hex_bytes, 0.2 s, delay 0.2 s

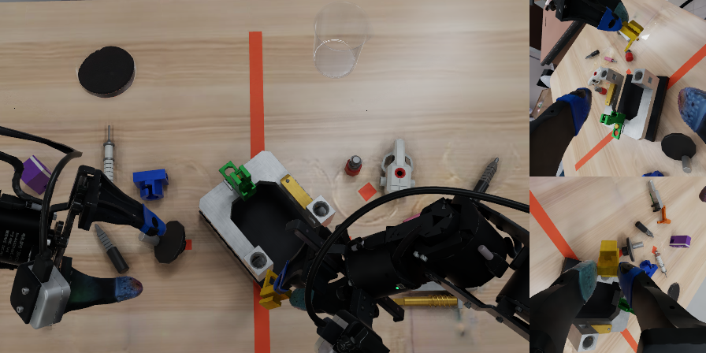R 23 636 77, -70 70 -12, -67 -60 43, 17. L -114 598 105, 91 40 -13, -38 65 -66, 69. Camera 816, 0 95 30, 100 0 0

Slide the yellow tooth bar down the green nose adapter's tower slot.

7A780580D7EE754983FFF7F184B7CD9178176C9427
